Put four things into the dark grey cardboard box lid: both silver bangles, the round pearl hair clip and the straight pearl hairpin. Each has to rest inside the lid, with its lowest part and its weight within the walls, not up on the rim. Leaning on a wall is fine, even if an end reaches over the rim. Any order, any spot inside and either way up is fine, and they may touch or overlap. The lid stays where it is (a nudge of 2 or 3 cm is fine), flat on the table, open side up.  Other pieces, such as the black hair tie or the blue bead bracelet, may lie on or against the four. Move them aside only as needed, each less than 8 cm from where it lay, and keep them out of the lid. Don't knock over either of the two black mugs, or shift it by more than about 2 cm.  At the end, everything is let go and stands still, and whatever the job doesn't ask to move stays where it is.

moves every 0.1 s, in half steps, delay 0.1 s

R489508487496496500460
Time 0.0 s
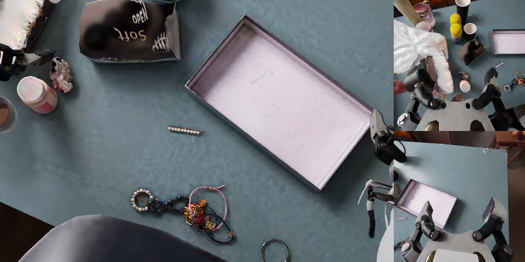C581 R582713287521559578596503472121e547705168 L439707324553556563578497437120e396693209

R477516474489490500460
R464526462483486500460
R460530457482484498467
R454534453480482497479
R453534449478482498491
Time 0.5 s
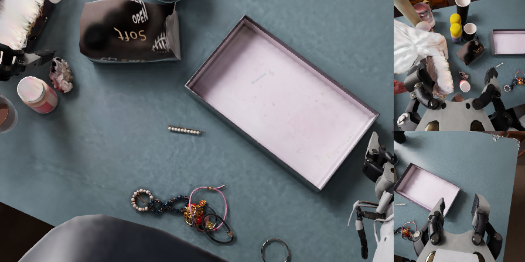C581 R574718279514568572598499482062e548704163 L439707324553556563578497437120e396693209

R462526461483486500500
R462526461485486499500
R455530455480482499500e531482469
R454532453480482499500e538480471
R459530454481484496500
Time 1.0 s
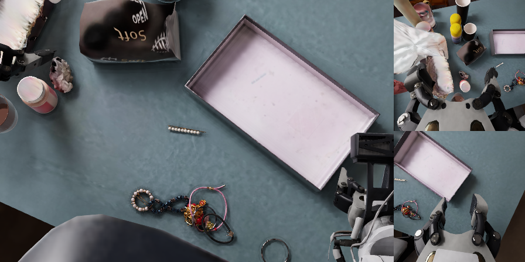C581 R564725268505579561600496496057e552701157 L439707324553556563578497437120e396693209

R454534451478482500500
R457532454480482499500
R457530454480484499500e539480485
R454532451480482497500e547478489
R459530454481482496500
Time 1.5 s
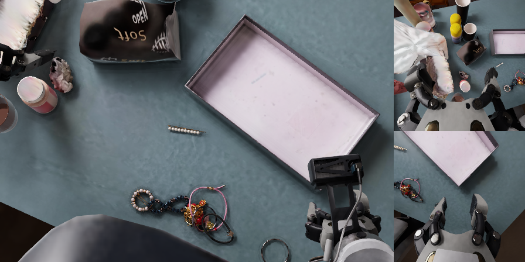C581 R553734256498589546599496512057e558697152 L439707324553556563578497437120e396693209

R460532457480484499500
R457536454478482500500e534486504
R464534460482484498500e543482507
R471536464484484497500
R473538469484486497500
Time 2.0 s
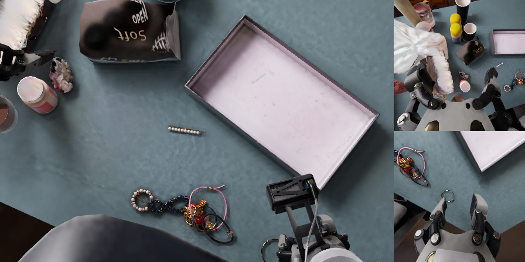C581 R543742245494595530596498527057e566694152 L439707324553556563578497437120e396693209

R477532474487488499500e526494518
R481526484491492499500e534488515
R491524486495496498500
R492520490
R494518489498498501500
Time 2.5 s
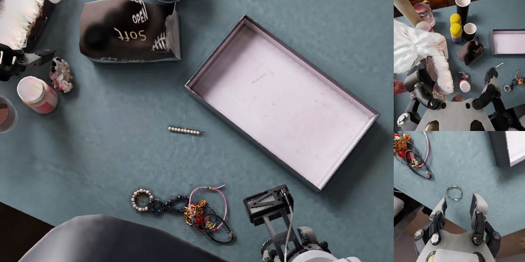C581 R538749240493597521594500534057e570693155 L439707324553556563578497437120e396693209

R495514491e528486511
R495512493e533484513
R500510496
R496512495
R495514493
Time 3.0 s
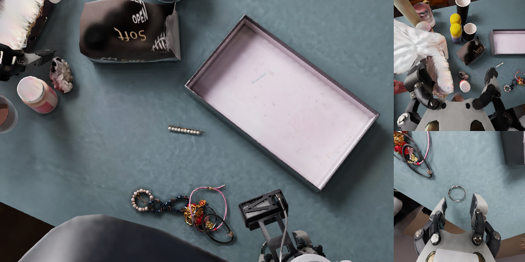C581 R536752238492598520594500535057e574690155 L439707324553556563578497437120e396693209

R495512493e521490511
R499506496e522490513
R504500500
hold
hold
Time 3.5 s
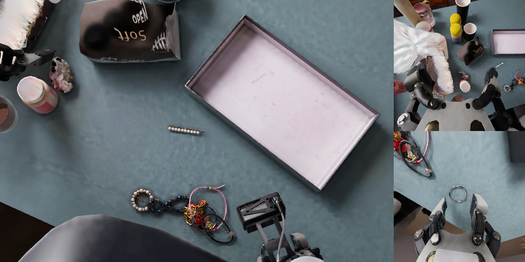C581 R536754237492598520594500535057e576689156 L439707324553556563578497437120e396693209

hold
R500506500
R499510498
R499508498
R499510496e514494510
R499514496e518492513
R503510497
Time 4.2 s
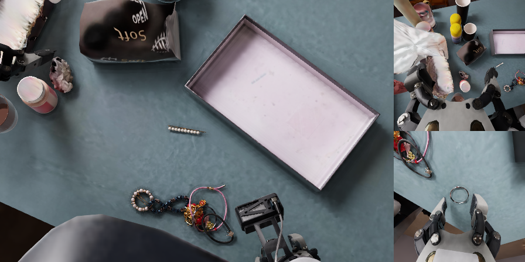C581 R535756237492598520594501535057e577689157 L439707324553556563578497437120e396693209

R502508499
R500510500
R500510500
R498510501e511496513
R498510501e514494514
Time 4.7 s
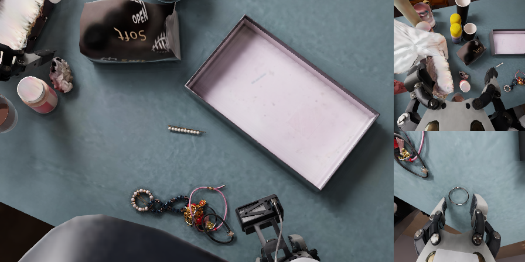C581 R535758237492598520594501534057e578688157 L439707324553556563578497437120e396693209

R503508501
R504510499
R500500500
R500500500500500500500
hold
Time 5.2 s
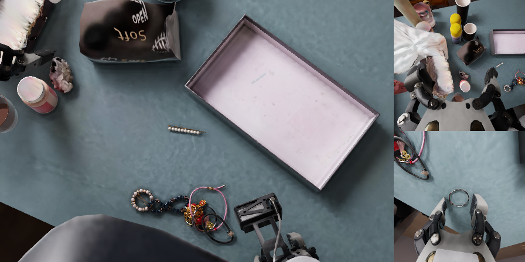C581 R535758238492597521594500535057e580687159 L439707324553556563578497437120e396693209

hold
hold
hold
hold
R500502500500500500475
R500502500500500500475
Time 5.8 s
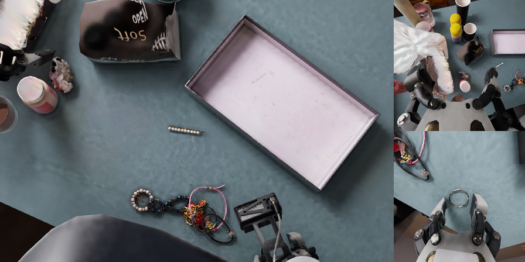C581 R535758238492597521594500535053e580687159 L439707324553556563578497437120e396693209

R501494497500500500485
R501486497498500501488
R501474502500500500489e516490513
R502468510502500499489e520488518
R503464514
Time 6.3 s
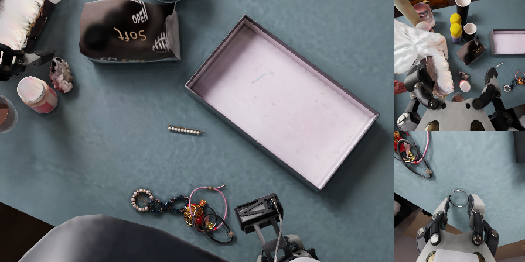C581 R535755237492597521594501535045e581686160 L439707324553556563578497437120e396693209

R502462516
R501474515
R502488510
R500496504
R500498504
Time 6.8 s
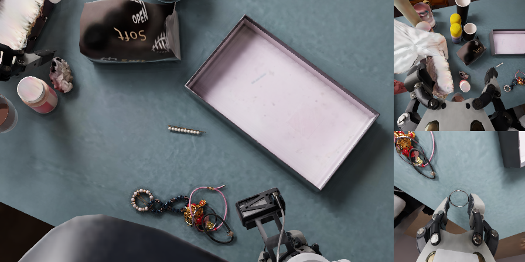C581 R535750239492597521594500535044e583685162 L439707324553556563578497437120e396693209

R501498504
R501498504
R500498504
R501498504
R501498504e507496506
R501498504
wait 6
R503490514
R509482529500496500490
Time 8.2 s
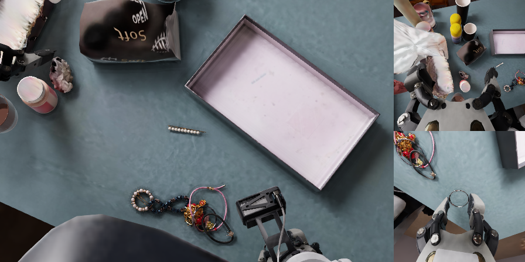C581 R535749240492597521594500535044e584685164 L439707324553556563578497437120e396693209

R516476547502494499490
R522474558502494499490e517496551
R524476568502494499490e522492562
R530478572501492497490
R520484552
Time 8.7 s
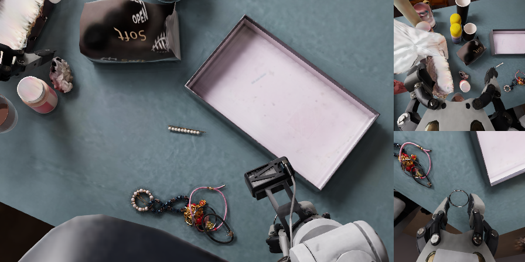C581 R539744252490598520591501540044e587685174 L439707324553556563578497437120e396693209

R519488555502496499490
R522490562502494499490e515484556
R523488566502494499490e520476559
R529492566501494497490
R527496571502494499490
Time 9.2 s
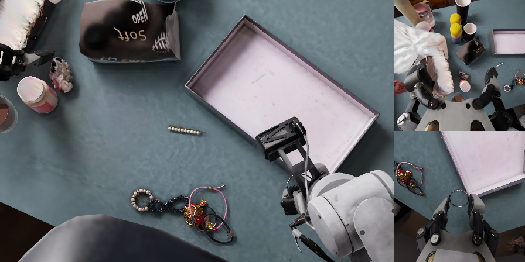C581 R545742266490598519589501545044e588683186 L439707324553556563578497437120e396693209

R522500564500494500490
R520508565500494500490e505478554
R521516567502492499490e506474555
R522512554501494497490
R515522539500496500490
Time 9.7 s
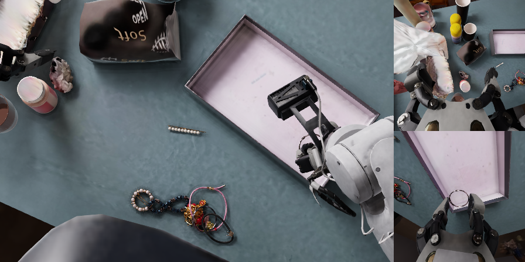C581 R550744282488597519586500550044e588680199 L439707324553556563578497437120e396693209

R510534532500494500490
R509534524e497492525
R504528516e501488519
R504524509
R500522504
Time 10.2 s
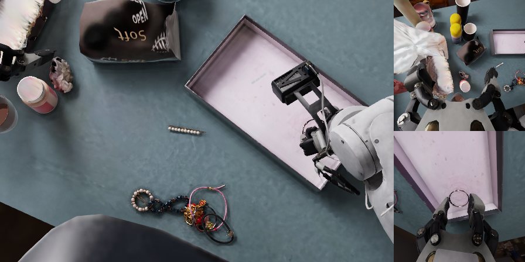C581 R553751289488597519585500553044e587679204 L439707324553556563578497437120e396693209

R500518504
R499514503
R497516499
R497516499e502494506
R497518497e502494506
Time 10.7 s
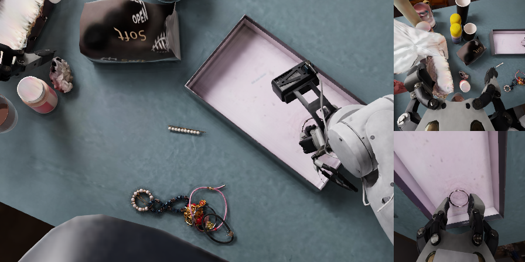C581 R553755290488597519585500553044e586680206 L439707324553556563578497437120e396693209

R502514499
R503508501
hold
hold
hold
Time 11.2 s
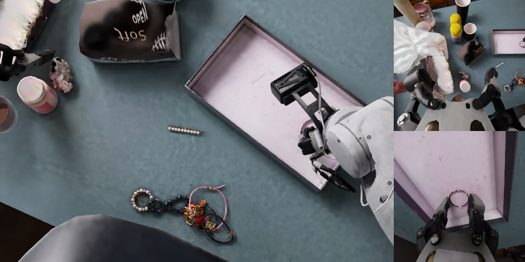C581 R553758290488597519585500553044e586679206 L439707324553556563578497437120e396693209

hold
R497500499500498500514
R497500499500498500511
R499500498500498500507
R500500500
hold
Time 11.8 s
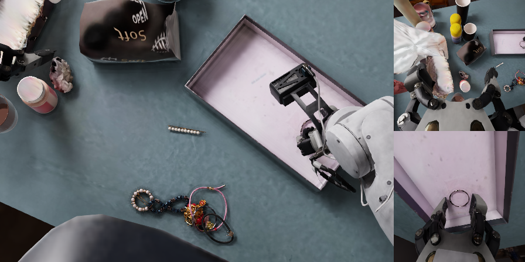C581 R553758290488597519585500553054e586679206 L439707324553556563578497437120e396693209

hold
R497482499
R497462497
R489444493499496503500
R482436487498492505500
R465444477498488507500
